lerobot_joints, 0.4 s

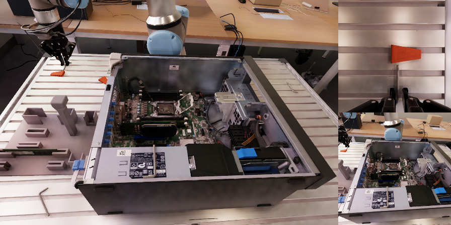R joints -13 -77 130 -143 -89 77, 31 -452 17, 0 0 -100, 0 -100 0, 14. Camera 767 -94 484, -68 10 -73, 7 99 7
{"j1.pos": -13.5, "j2.pos": -77.0, "j3.pos": 129.7, "j4.pos": -142.5, "j5.pos": -89.5, "j6.pos": 76.8, "grip.pos": 16}

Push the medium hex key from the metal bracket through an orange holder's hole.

{"j1.pos": -13.7, "j2.pos": -77.0, "j3.pos": 130.2, "j4.pos": -143.1, "j5.pos": -89.5, "j6.pos": 76.7, "grip.pos": 15}
